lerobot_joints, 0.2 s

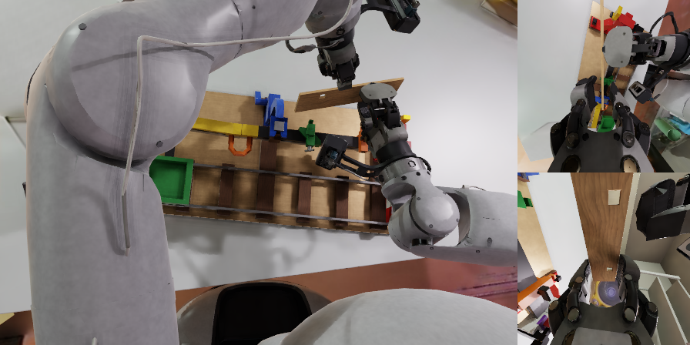R joints -29 -43 -12 -115 -120 16 64, 460 -106 190, 95 20 -23, 23 3 97, 49. L joints -20 -83 29 -60 -27 -35 -54, 467 -40 244, -13 -39 -91, -95 -20 22, 22. Camera 155 195 868, 23 -14 -96, -3 -99 14
{"right_j1.pos": -29.0, "right_j2.pos": -43.0, "right_j3.pos": -11.5, "right_j4.pos": -114.8, "right_j5.pos": -120.1, "right_j6.pos": 16.5, "right_j7.pos": 63.7, "right_grip.pos": 41, "left_j1.pos": -20.0, "left_j2.pos": -83.0, "left_j3.pos": 28.6, "left_j4.pos": -60.1, "left_j5.pos": -27.4, "left_j6.pos": -34.8, "left_j7.pos": -54.4, "left_grip.pos": 18}

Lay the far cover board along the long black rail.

{"right_j1.pos": -29.0, "right_j2.pos": -44.3, "right_j3.pos": -11.7, "right_j4.pos": -114.4, "right_j5.pos": -120.5, "right_j6.pos": 15.8, "right_j7.pos": 64.0, "right_grip.pos": 5, "left_j1.pos": -19.7, "left_j2.pos": -84.3, "left_j3.pos": 28.9, "left_j4.pos": -58.6, "left_j5.pos": -28.2, "left_j6.pos": -34.8, "left_j7.pos": -56.2, "left_grip.pos": 17}
